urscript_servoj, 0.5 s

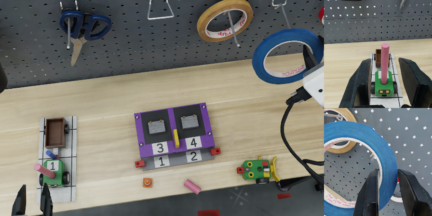R joints -20 -38 -7 -12 -6 14 14, 380 -222 270, 98 17 -11, 20 -71 67, 22. L joints 15 14 20 1 -21 -19 -24, 213 275 134, 98 0 -19, 0 -100 -1, 33. Camera 107 55 787, 35 -3 -94, -10 -100 0
servoj([-0.3572, -0.6551, -0.1139, -0.2061, -0.1041, 0.2381, 0.2402]) # right
rq_move(188) # right
servoj([0.2647, 0.2367, 0.3497, 0.0142, -0.3659, -0.3325, -0.4267]) # left
rq_move(153) # left

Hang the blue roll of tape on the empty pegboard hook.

servoj([-0.3356, -0.6485, -0.1678, -0.1412, -0.0895, 0.1230, 0.2084]) # right
rq_move(223) # right
servoj([0.2269, 0.2226, 0.3389, 0.0880, -0.3521, -0.3825, -0.4428]) # left
rq_move(156) # left
